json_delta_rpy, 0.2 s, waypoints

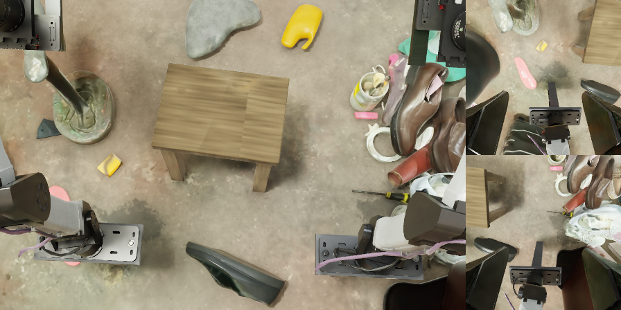R 279 -322 606, 48 1 -88, 0 -100 -1, 87. L 274 322 607, 46 0 -89, 0 -100 0, 87. Camera -115 -15 1292, 30 2 -95, 5 -100 0

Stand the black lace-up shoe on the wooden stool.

{"left": {"position": {"x": -18.5, "y": -26.4, "z": -27.1}, "rotation": {"roll": 1.3, "pitch": 1.0, "yaw": -6.7}}}
